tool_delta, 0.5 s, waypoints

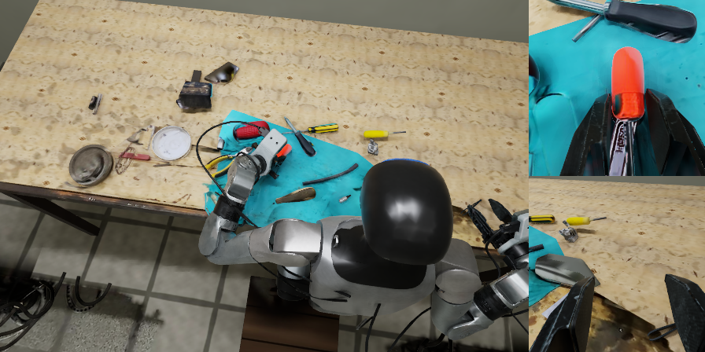R 489 741 235, -27 25 93, 96 7 26, 48. L 40 839 410, 53 65 54, 72 0 -70, 22. Camera 860, 0 92 38, 100 0 0

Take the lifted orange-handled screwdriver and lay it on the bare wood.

R526438594542481470499 L587553491462498547478
